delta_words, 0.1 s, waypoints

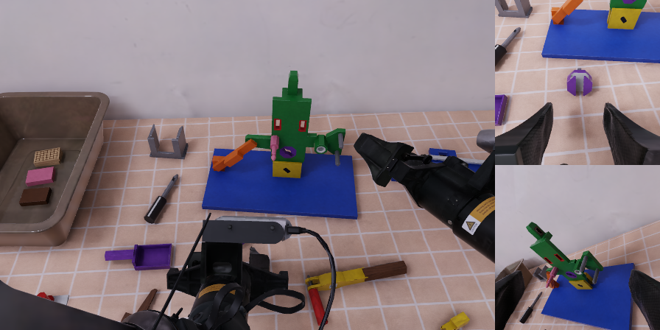R 177 388 378, -46 19 87, 75 61 26, 99. L -33 496 294, 4 60 80, 100 0 -5, 49. Camera 543, -2 73 68, 100 3 0

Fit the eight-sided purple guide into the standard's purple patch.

R right 1 near 1 ccw 1 open 1 L right 2 down 7 away 12 tipaway 0 close 1
